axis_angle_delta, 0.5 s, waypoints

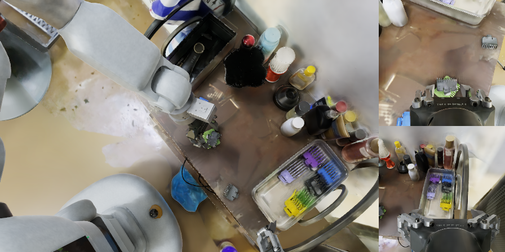R 427 -215 238, 57 9 -82, 15 -99 -1, 102. L 444 76 17, 19 -41 -89, -88 -47 3, 55. Camera 306 -6 962, 11 15 -98, 82 -57 0

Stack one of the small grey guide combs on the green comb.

left position: 0.1 -0.1 -0.1; gripper: 3.1
